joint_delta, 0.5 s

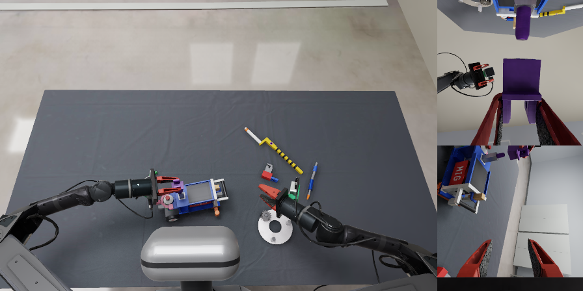R joints 25 97 -26 -72 -28 158, 351 -194 288, 63 70 -34, 31 17 93, 50. L joints -24 126 -57 -43 13 -119, 393 84 266, 16 -96 -23, 98 17 -3, 28. Camera 65 -30 1208, 45 -3 -89, -3 -100 2

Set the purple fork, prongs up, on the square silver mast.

R510475493536517495501 L498500512578488437472
